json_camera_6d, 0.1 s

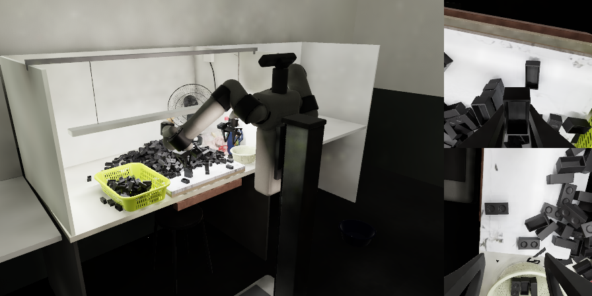R 44 -36 1878, -16 97 20, -73 -25 63, 57. L -179 82 1677, 11 88 46, -64 42 -65, 21. Camera 753, 0 -94 -34
{"right": {"position": [0.044, -0.036, 1.878], "rotation": [-0.660, 0.045, -0.750, -0.734, -0.253, 0.630], "gripper": 0.057}, "left": {"position": [-0.179, 0.082, 1.677], "rotation": [0.762, 0.224, -0.608, -0.638, 0.417, -0.647], "gripper": 0.021}}

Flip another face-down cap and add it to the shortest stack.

{"right": {"position": [0.047, -0.032, 1.887], "rotation": [-0.667, 0.080, -0.741, -0.734, -0.242, 0.635], "gripper": 0.059}, "left": {"position": [-0.182, 0.088, 1.677], "rotation": [0.762, 0.222, -0.609, -0.643, 0.375, -0.668], "gripper": 0.015}}
